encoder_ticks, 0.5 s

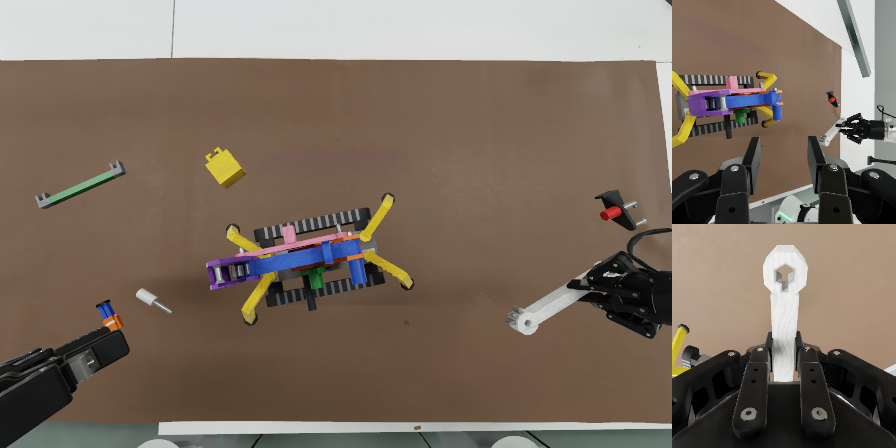R joints -6 -21 -5 -141 21 116 39, 417 -403 176, 1 35 -94, -86 -48 -19, 21. L joints -14 -46 -4 -135 -42 121 -13, 396 190 456, 39 -64 -66, 4 -71 70, 39. Camera 462 0 748, 11 0 -99, 0 -100 0
1976,1810,1991,440,2292,3364,2494,21,1889,1519,2002,511,1567,3430,1901,39

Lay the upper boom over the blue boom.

2005,1741,2032,424,2397,3361,2646,0,1833,1511,1947,479,1493,3601,2010,39
